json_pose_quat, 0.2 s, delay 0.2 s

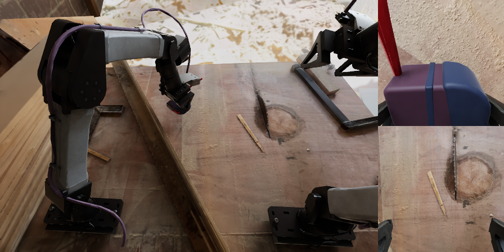R 291 -296 306, 43 23 -87, 2 -97 -24, 90. L 382 65 78, 3 -19 -98, -73 -68 11, 72. Camera -82 -1 571, 59 4 -81, 5 -100 -2
{"right": {"position": [0.291, -0.296, 0.306], "rotation": [0.120, -0.968, 0.015, -0.220], "gripper": 0.090}, "left": {"position": [0.382, 0.065, 0.078], "rotation": [0.081, 0.915, -0.392, 0.052], "gripper": 0.072}}

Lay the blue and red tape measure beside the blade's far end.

{"right": {"position": [0.296, -0.236, 0.290], "rotation": [0.281, -0.944, 0.048, -0.168]}, "left": {"position": [0.376, 0.052, 0.134], "rotation": [0.201, 0.865, -0.421, 0.185], "gripper": 0.031}}
